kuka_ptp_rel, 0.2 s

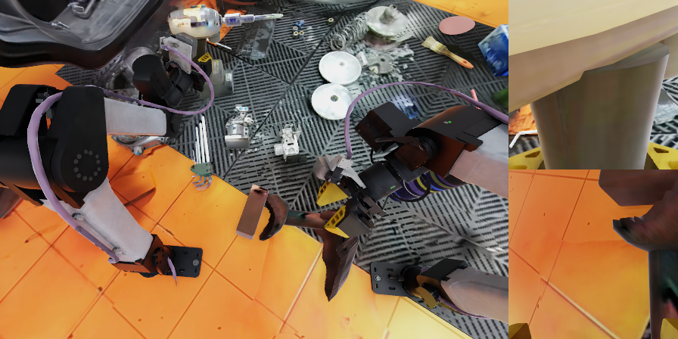R joints 32 89 60 -68 -56 -47, 130 -67 148, -50 66 -56, 76 2 -65, 66. L joints 0 117 54 58 18 11, 537 261 142, 95 -31 -7, -31 -93 -17, 40. Camera 78 61 563, 31 6 -95, 7 -100 -3

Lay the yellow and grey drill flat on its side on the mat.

R: GRIP(66.3)
L: PTP_REL {A1 -1.23, A2 -1.16, A3 0.89, A4 3.02, A5 -0.12, A6 -2.41}
L: GRIP(0.0)
